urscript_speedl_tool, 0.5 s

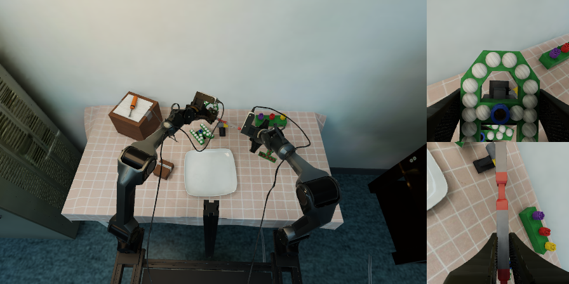R 193 852 588, -11 79 61, 41 -52 75, 12. L -6 833 710, 43 60 68, 87 -6 -50, 78. Camera 1019, 2 84 54, 100 -2 0

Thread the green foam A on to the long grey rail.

speedl(in_tool([0.000, 0.000, 0.000, 0.00, 0.00, 0.00]), a=5) # right
rq_move(255) # right
speedl(in_tool([0.001, 0.004, 0.000, 0.00, 0.00, 0.02]), a=5) # left
rq_move(60) # left
